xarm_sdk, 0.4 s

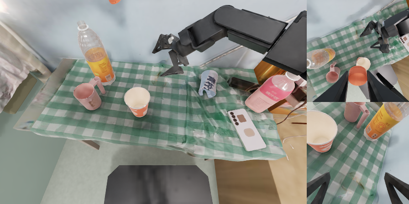R 594 3 159, 2 74 -68, 87 32 37, 92. L 572 110 397, 25 -27 -93, -50 -86 11, 31. Base. Camera 220 23 521, 50 0 -87, 0 -100 0
right.set_servo_cartesian([594.2, 2.8, 159.0, 151.4, -39.6, 129.1])
right.set_gripper_position(780)
left.set_servo_cartesian([571.8, 110.1, 397.1, 173.0, -20.4, -27.7])
left.set_gripper_position(267)
base.move(0.0, 0.0, 0.0)

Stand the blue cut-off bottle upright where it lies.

right.set_servo_cartesian([596.2, -53.5, 147.2, 156.4, -27.5, 134.8])
left.set_servo_cartesian([563.7, 84.1, 380.1, 173.7, -28.3, -42.7])
left.set_gripper_position(0)
